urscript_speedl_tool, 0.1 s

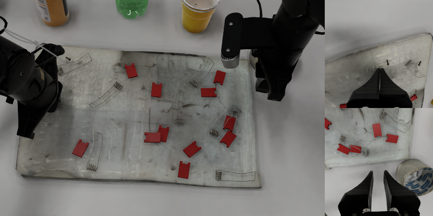R 208 635 373, -2 100 -2, 15 3 99, 19. L -139 683 345, 12 96 26, 22 -28 93, 0. Camera 710, 6 89 44, 100 -7 0

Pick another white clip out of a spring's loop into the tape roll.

speedl(in_tool([0.041, -0.044, 0.059, 0.04, 0.02, -0.27]), a=5) # right
rq_move(208) # right
speedl(in_tool([0.000, 0.000, 0.000, 0.00, 0.00, 0.00]), a=5) # left
rq_move(255) # left
